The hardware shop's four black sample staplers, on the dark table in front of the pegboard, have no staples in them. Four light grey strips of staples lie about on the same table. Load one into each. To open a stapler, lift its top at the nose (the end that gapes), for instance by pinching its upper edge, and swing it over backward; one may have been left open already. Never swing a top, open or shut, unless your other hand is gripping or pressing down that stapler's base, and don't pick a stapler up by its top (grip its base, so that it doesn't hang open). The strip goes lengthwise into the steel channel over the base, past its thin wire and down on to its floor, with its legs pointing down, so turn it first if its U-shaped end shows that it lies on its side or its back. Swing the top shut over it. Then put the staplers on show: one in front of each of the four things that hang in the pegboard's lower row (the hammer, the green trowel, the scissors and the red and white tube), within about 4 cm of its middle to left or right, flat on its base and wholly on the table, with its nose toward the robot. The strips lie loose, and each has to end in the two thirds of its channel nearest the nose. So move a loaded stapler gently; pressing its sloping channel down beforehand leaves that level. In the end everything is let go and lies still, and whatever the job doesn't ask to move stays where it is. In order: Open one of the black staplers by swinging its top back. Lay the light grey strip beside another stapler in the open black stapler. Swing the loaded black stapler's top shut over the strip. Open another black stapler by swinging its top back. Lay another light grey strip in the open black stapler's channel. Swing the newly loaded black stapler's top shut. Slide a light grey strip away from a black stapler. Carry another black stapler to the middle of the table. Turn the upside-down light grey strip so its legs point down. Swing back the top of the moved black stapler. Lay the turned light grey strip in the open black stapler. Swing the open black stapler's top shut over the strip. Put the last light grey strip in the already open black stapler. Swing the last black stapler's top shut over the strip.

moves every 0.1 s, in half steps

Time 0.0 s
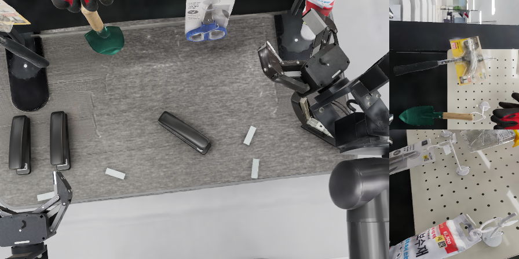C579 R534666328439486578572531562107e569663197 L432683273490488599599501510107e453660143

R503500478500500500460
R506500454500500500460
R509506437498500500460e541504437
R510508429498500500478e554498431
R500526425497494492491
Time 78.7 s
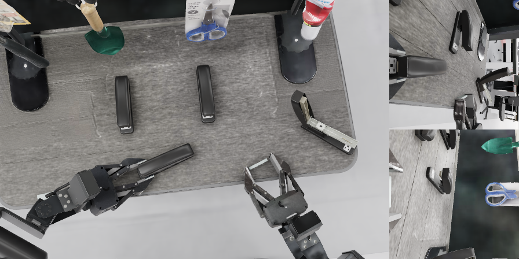C579 R535731278456514589590501544055e586660193 L478731273581542540544500410029e416655189

hold
hold
R502488502498500500505
R502480502498500498505
R500476498
R501484494496498499500
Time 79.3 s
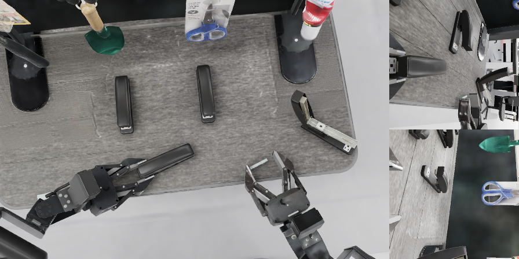C579 R535728279457516589590500544060e593658193 L478731273581542540544500410029e416655189

R501486496
R501488496485500492500
R501492496474500486500
R500484498472498486500
R500490498470498486500
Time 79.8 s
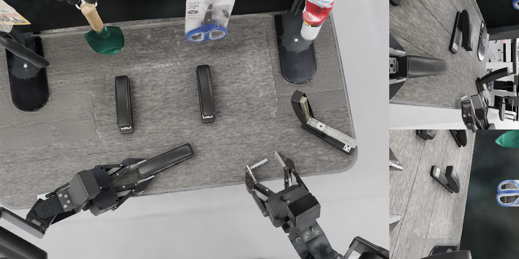C579 R535727278460538583590500543060e606650195 L478731273581542540544500410029e416655189

R498488502470498486500e544464514
R497488504472498486500e534470517
R499490504472500486500
R497492504470500486500
R497488508472498486500
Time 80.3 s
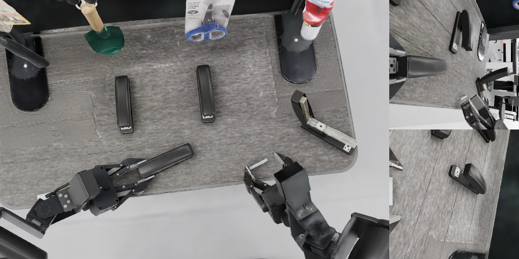C579 R536728277467566567590501544060e614643201 L478731273581542540544500410029e416655189

R497486510474498486500
R497488510472500486500
R494488511472500486500
R492488513474498486500
R492488513474498486500
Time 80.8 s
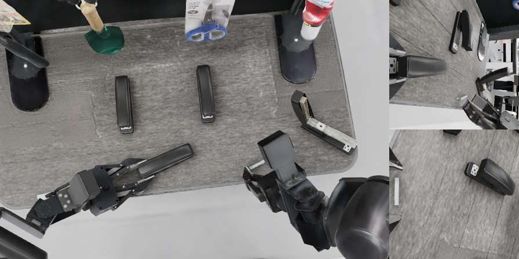C579 R536728276478587545590500544060e611641211 L478731273581542540544500410029e416655189

R494492513472500486500
R492490515472500486500
R492490515477500489500
R492492515485500492500
R495496509493500495500
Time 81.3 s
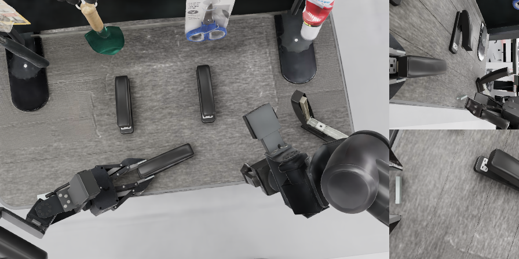C579 R536727277488596525590500544060e603642222 L478731273581542540544500410029e416655189

R495496505
hold
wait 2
R494516503
R489532509
R489536505500500500492
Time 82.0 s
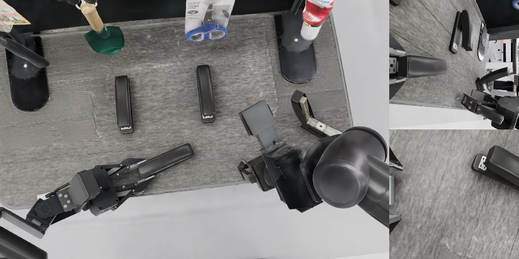C579 R535730278488596525590500544060e600642223 L478731273581542540544500410029e416655189

R494530501500500500492
R496518497498498502472
R498508498498498500477
R500500502500500500485
R500502498500500500492
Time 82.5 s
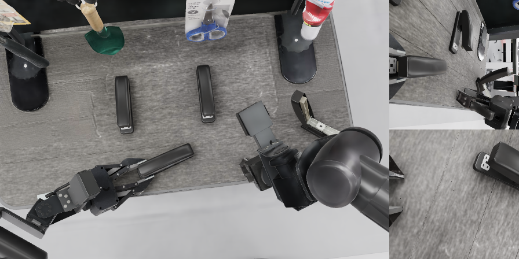C579 R535734279488596524590500544039e599643223 L478731273581542540544500410029e416655189

R500490498510500503492
R500478498517500508492
R503484492524500513490
R505494493530500516490
R506502483530500516490
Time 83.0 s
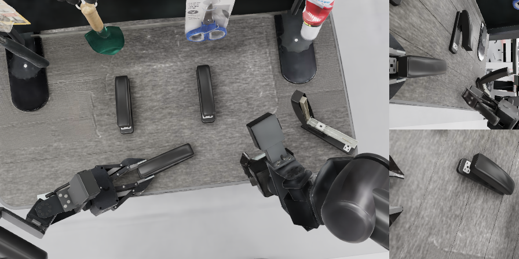C579 R534729281478586546590500544039e607643215 L478731273581542540544500410029e416655189

R507506479530500514490
R505506478530500516490
R505508478528498516490
R507510481528498514490
R508510483530500514490
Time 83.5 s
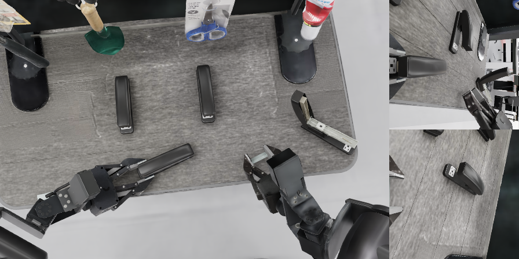C579 R534728281466563569590500545039e611644202 L478731273581542540544500410029e416655189

R507512481530502516490
R503514480530500516490
R500518482528500516490
R502518486526500516490
R502524488519500511490
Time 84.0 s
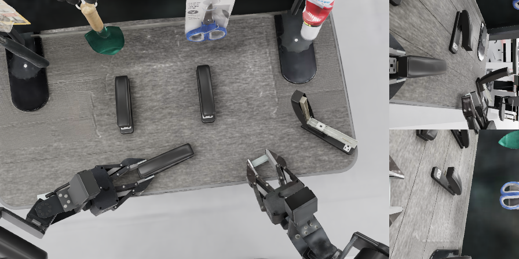C579 R535729279458536583589500545039e605651194 L478731273581542540544500410029e416655189

R501528492513502506490e449534477
R499518496508502503518e466522483
R499510494500502502518
R500502498500500500514
hold
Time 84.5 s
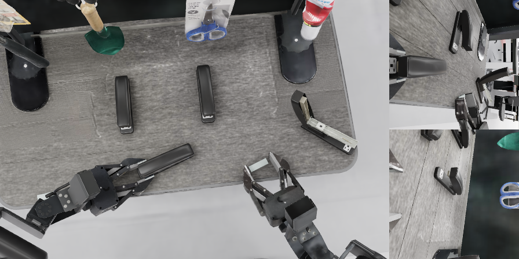C579 R535732279458531585590500544055e600655191 L478731273581542540544500410029e416655189

hold
hold
hold
R494478499498496500490
R490458499496494499490
R480462499493482495493
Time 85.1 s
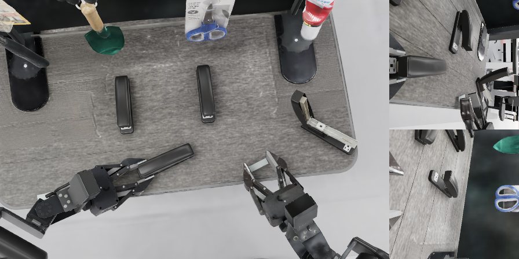C579 R533727278455534583588500548047e604652193 L478731273581542540544500410029e416655189

R466480497487470492500
R461482503487466490500
R461482507487466488500
R459482506487468488500
R458480508489468488500
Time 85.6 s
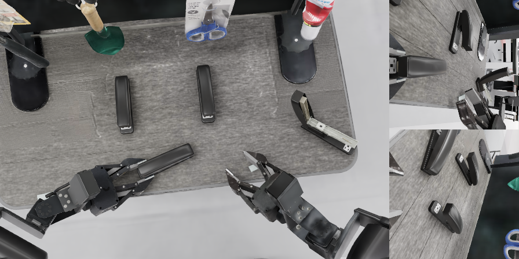C579 R523726276439548563572501569046e611646200 L478731273581542540544500410029e416655189

R459482506491466489500
R458482508492466487500
R458482508492468485500
R456480510494468485500
R453480508496466485500
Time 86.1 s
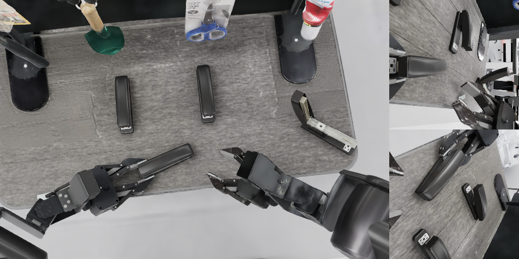C579 R512724275431564534545501589046e609642213 L478731273581542540544500410029e416655189

R451480507496466485500
R453480508496466485500
R453480508498466486500e461496549
R454482510498468484500e455496548
R453484506498468484500
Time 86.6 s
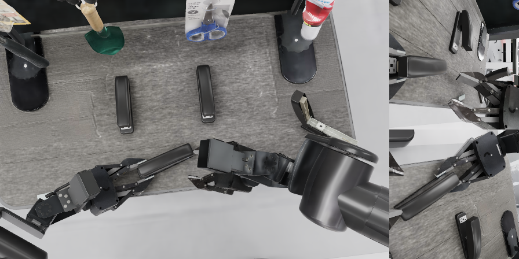C579 R502722275435575509516501599046e600640226 L478731273581542540544500410029e416655189

R451484507500466484500
R453486508502466482500
R453484508502466482500
R453484506502466482500
R455484508506466483500
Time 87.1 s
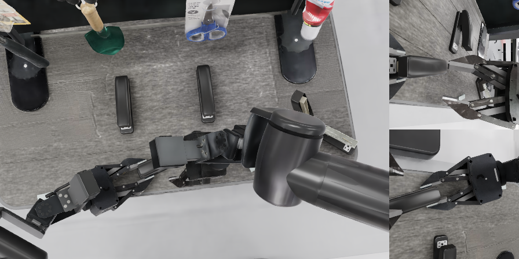C579 R491720274448585491485501599046e586636239 L478731273581542540544500410029e416655189

R457486506506470485500
R471490506503482490500
R477492505503484492500
R481496504503482490500
R477492503505484491500
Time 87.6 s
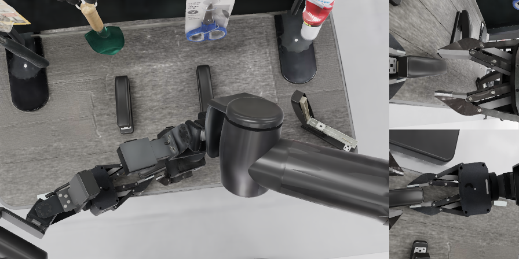C579 R485718275459590485468501595046e575633245 L478731273581542540544500410029e416655189

R481492504505486493500
R488496502503490496500
R490498503503492496500
R488498500503490494500
R484494500503488494500
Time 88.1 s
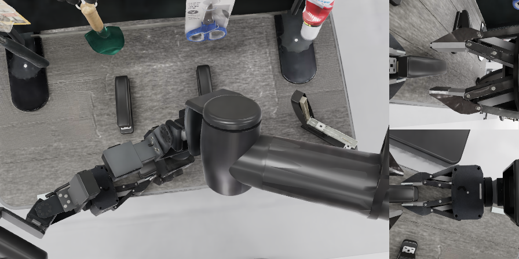C579 R482718275464592484460500592046e570631247 L478731273581542540544500410029e416655189

R488496502503490496500
R495498503
hold
hold
hold
R496514499500502498494
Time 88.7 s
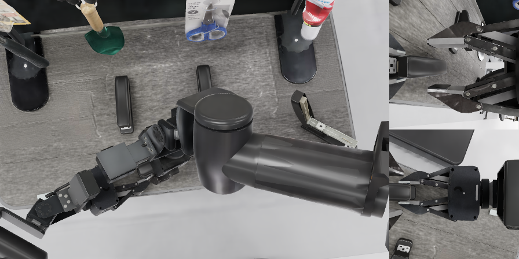C579 R480718275466593483456500590045e567630248 L478731273581542540544500410029e416655189

R492530497500504498494
R487536490
R489534488
R493520493500500500474
R497508495500500500474
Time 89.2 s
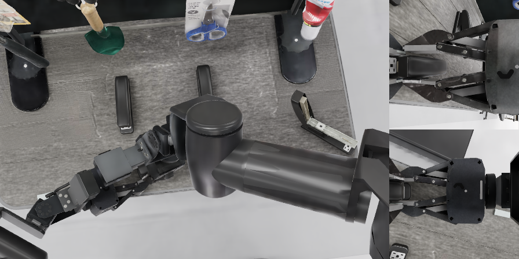C579 R478724274467593484457500590029e564632246 L478731274581542540544500410029e416655189

R498502498500500502483
R498502500500500502490
R508482503500502502490
R515460506500502502490
R532440518497500504490 L498504500
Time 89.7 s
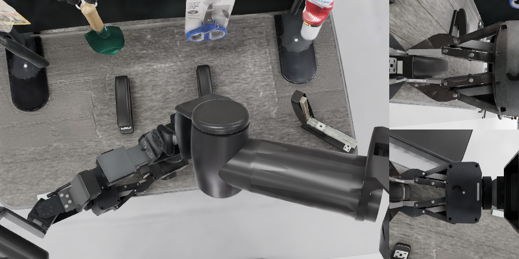C579 R480719274465592483457501590026e567631247 L480730273582541540544500410029e416655189

R545432528497500506490 L492506501
R562444537 L490506501
R571458540500502502490 L490506501
R558476534 L492504501
R562488535500504500490 L494502501
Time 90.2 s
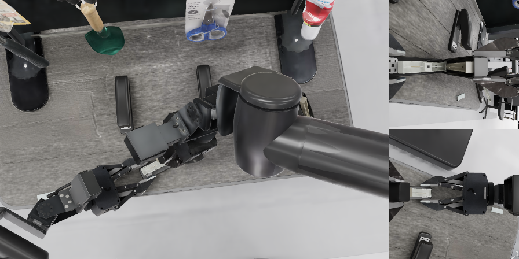C579 R491708279461590481456501590026e580625248 L479731273582542540544500410029e416655189

R568492535500502502490e548496488 L496500501
R564496533e540498487
R562510531500504502490
R568520534497502504490
R564520531
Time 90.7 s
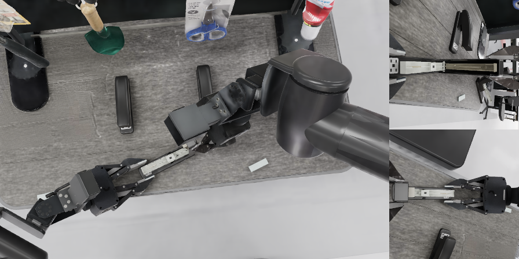C579 R504708286458588479456500590026e588625246 L478731273581542540544500410029e416655189

R553524525
R549528523500504500490
R542526518500504498521
R525518507499504496521
R504504499498500500515
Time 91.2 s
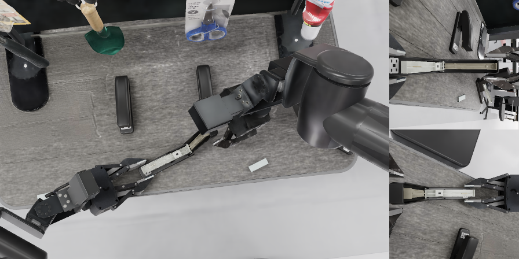C579 R512712290458588480458500591044e590626245 L478731274581542540544500410029e416655189

hold
hold
hold
hold
R510478503500500500489
R519458509500500500489
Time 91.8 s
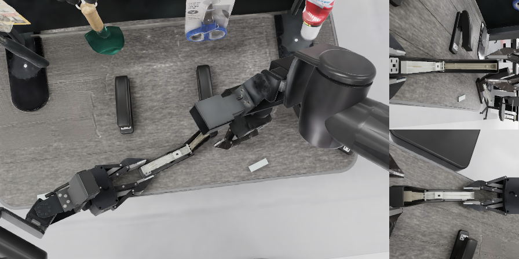C579 R512712289458588479457501590042e590625245 L478731274581542540544500410029e416655189

R537456509502500500492
R548466503
R551504485503500496500
R544536474
R542554461501500496500
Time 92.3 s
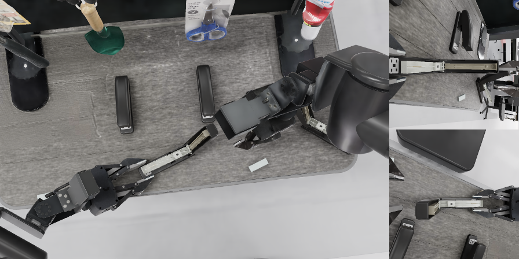C579 R523710287459589481457500590034e600622242 L478731273581542540544500410029e416655189

R530536474
R526534475501498496500
R528538476
R533542468501500496500
R528534476
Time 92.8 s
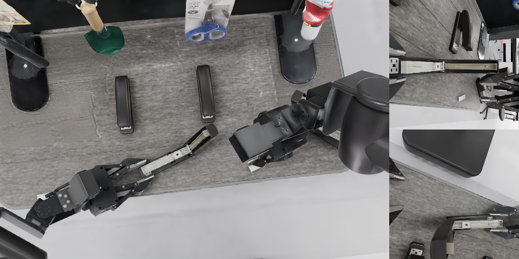C579 R530719281462590481457500590034e603624238 L478731273581542540544500410029e416655189

R518522484
R516518488
R515518490502500498500
R515518490
R512514489
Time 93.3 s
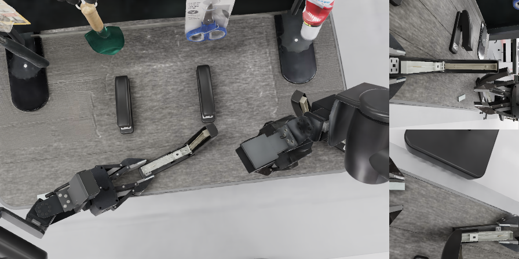C579 R533723277462591482456500590034e605625236 L478731273581542540544500410029e416655189

R511510493
R511512493500498498500
R511512493
R509510495e504510488
R506506499e503508490
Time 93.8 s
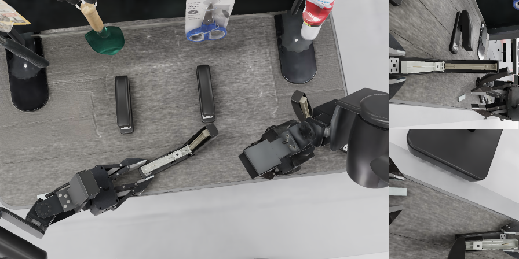C579 R534726276463591481455500589034e605627235 L478731273581542540544500410029e416655189

R504504499
hold
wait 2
R500512500500502498490 L500500500500500500514
R498520500500502500490 L500500500500500500510
R494522497500500500493 L500500500500500500508
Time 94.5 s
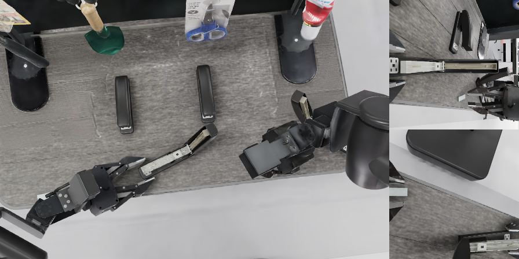C579 R535728276463591482457500590025e604628234 L478731273581542540544500410037e416655189

R496520497
R494516497 L504500501
R496516497 L508500503
R496516497 L512500504
R496514497 L510500503
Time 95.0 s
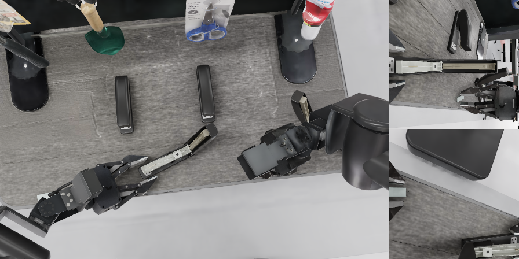C579 R535732276464591482457501590024e602630235 L480731274581542540544500410037e416655189

R496508497500500500476 L506500503500502500462
R498504500500500500476 L502502500500502500462
R498502500500500500487 L500502500500500500472
R498502500500500500489 L500502498500500500472
R498502500500500500489 L500502498500500500472
R498502500500500500489
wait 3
R492480499
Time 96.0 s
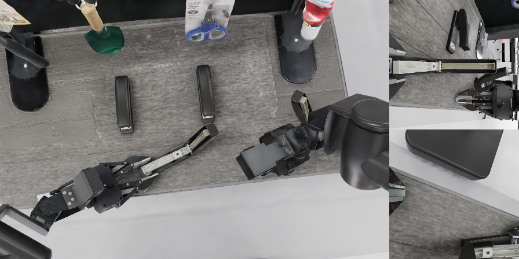C579 R534733276464591482457501590011e601630235 L480731275582542540544500410029e417655190

R486458498
R459456503499498504490
R436466507
R423474502499498504490
R417474501499498506490
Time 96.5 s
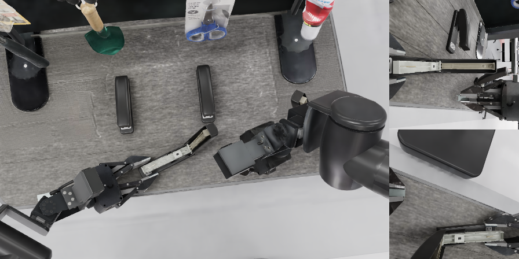C579 R522726276463591481457501590011e599630237 L480731275582542540544500410029e417655190

R421476501
R421474501499498506490
R447480501
R449482503
R439482504500500502490
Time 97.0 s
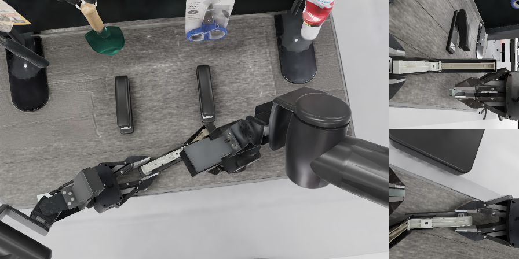C579 R508722275461590480457501590011e591632240 L480731275581542540544500410029e417655190

R419474503499498506490
R447480505
R451482503e469512504
R443482504498500502490e461512505
R432480497497500506490
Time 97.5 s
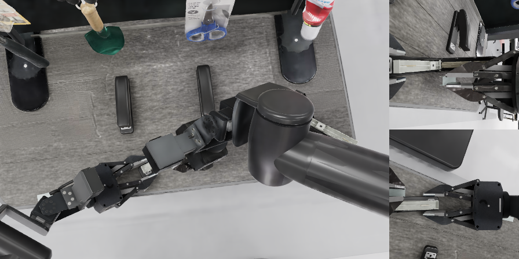C579 R493718276458589479457501590011e581634243 L480731275582542540544500410029e417655190

R450484499
R460490501
R465496503499498504490
R469498502
R477498503
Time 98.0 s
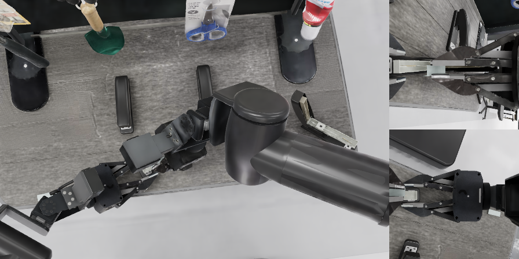C579 R484718276457588478456500590012e574635243 L480731275582542540544500410029e417655190

R486502502
R494508503
R498512502
R498514500
R498512500
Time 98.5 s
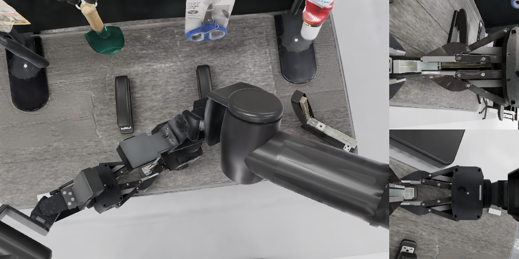C579 R483720276457587478456500590012e572636243 L480731275582542540544500410029e417655190

R498506500
hold
hold
hold
R496504497
R492510497
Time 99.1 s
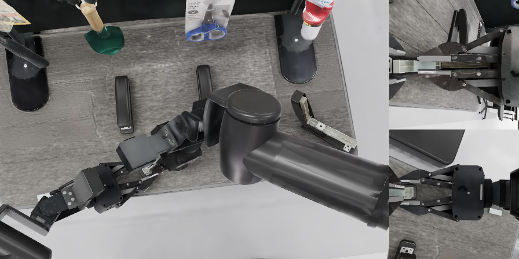C579 R483721276456587479456500590012e571636243 L480731275582542540544500410029e417655190

R495508495
R496508497
R498508500
R498506498
hold
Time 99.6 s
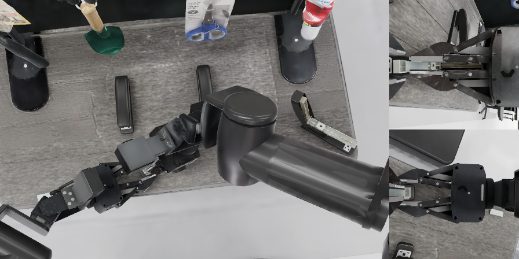C579 R482723276457587478456500590012e570637242 L480731275582542540544500410029e417655190

hold
hold
R500500500500500500514
R500500500500500500509
R500500500500500500507
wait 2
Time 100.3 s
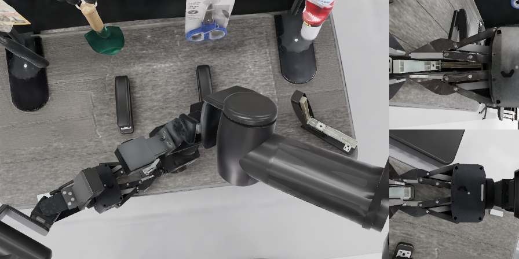C579 R482723276456587478456500590020e570637243 L480731275582542540544500410029e417655190

hold
R500486500
R500470500
R502460502
R501458506
R501474504
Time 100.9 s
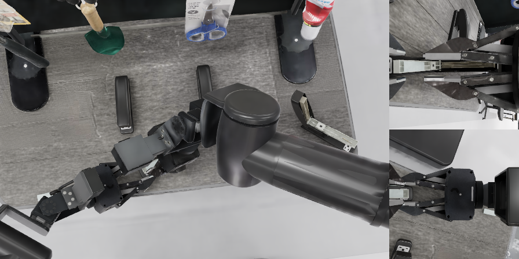C579 R482717275457587478456500590020e572635244 L480731275582542540544500410029e417655190

R501488504
R504498503
hold
hold
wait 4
R504476503500500498489
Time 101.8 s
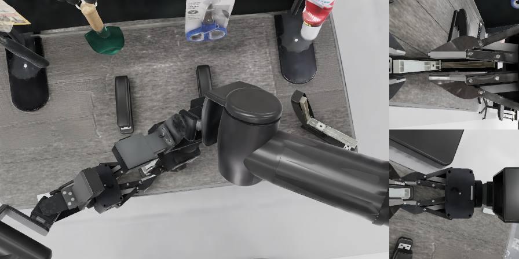C579 R482715275457588478456501590018e573634244 L480731275582542540544500410029e417655190

R509454505500500498489
R518424515505500497493
R530410518505502495500
R541426526507500493500
R554454534510500489500
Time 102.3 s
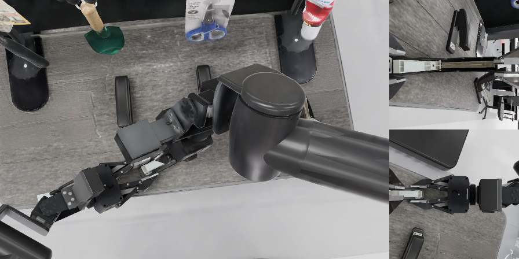C579 R489699279461590481456501590009e581626248 L480731275582542540544500410029e417655190

R556472532508500487500
R558484532508500487500
R564494535508500485500
R566500533508500485500
R564504533508500485500
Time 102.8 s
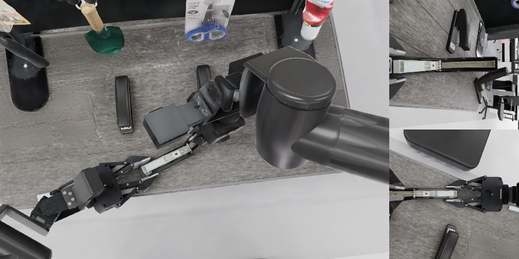C579 R505696287473595487456500590009e587620249 L480731275582542540544500410029e417655190

R566506533508500485500
R564508533506502485500
R553530529506502489500
R541554522505500491500
R535558513503502492500
